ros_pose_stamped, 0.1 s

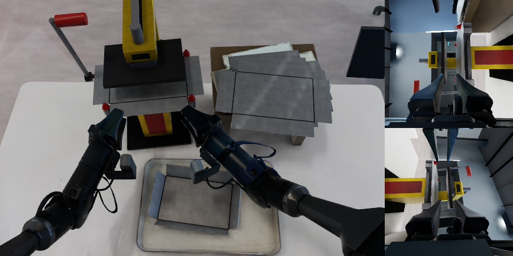R 366 43 267, 69 72 7, -3 -7 100, 28. L 362 196 259, 95 -31 2, 3 2 -100, 27. Camera -3 2 878, 49 4 -87, 3 -100 -3
right_pose: {position: {x: 0.3662, y: 0.0426, z: 0.2668}, orientation: {x: 0.262, y: 0.629, z: 0.682, w: 0.266}}
right_gripper: {position: 0.0276}
left_pose: {position: {x: 0.3616, y: 0.1959, z: 0.2589}, orientation: {x: -0.402, y: 0.572, z: -0.574, w: 0.427}}
left_gripper: {position: 0.0275}

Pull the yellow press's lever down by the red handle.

right_pose: {position: {x: 0.3523, y: -0.0190, z: 0.2680}, orientation: {x: 0.278, y: 0.649, z: 0.653, w: 0.274}}
right_gripper: {position: 0.0279}
left_pose: {position: {x: 0.3720, y: 0.2172, z: 0.3293}, orientation: {x: -0.441, y: 0.564, z: -0.548, w: 0.432}}
left_gripper: {position: 0.0549}
